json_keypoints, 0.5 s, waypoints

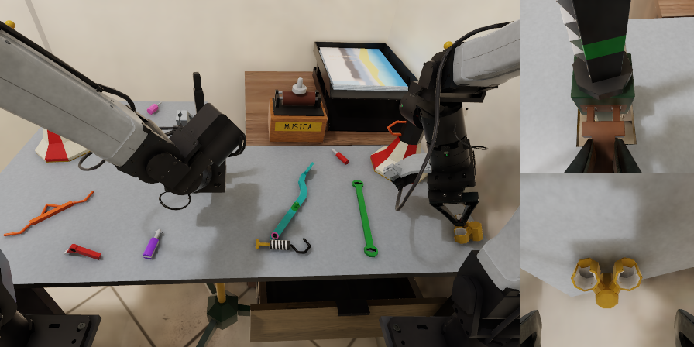R 221 -383 61, -20 -43 -88, 91 -42 0, 84. L 297 85 58, 76 1 -65, 1 -100 -1, 13. Camera -166 -14 465, 75 -2 -66, -1 -100 3
{"right": {"points": [244.5, -330.7, 166.8, 173.4, -360.8, 61.3, 267.6, -404.9, 61.6]}, "left": {"points": [205.9, 83.5, 135.9, 297.2, 68.4, 57.7, 296.8, 101.6, 57.9]}}

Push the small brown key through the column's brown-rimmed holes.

{"right": {"points": [244.6, -330.7, 167.1, 173.9, -360.8, 61.4, 267.6, -404.7, 61.9]}, "left": {"points": [219.6, 83.6, 138.6, 311.7, 75.8, 61.6, 311.4, 95.8, 61.7]}}
